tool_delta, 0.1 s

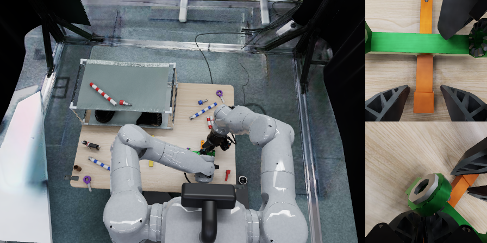R 121 1283 377, -26 90 -35, -73 -42 -54, 0. L 91 1285 303, 3 96 28, 100 -1 -7, 39. Camera 1304, 0 92 38, 100 0 0

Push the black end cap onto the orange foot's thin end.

R500500500500500500501 L495499500500499501500
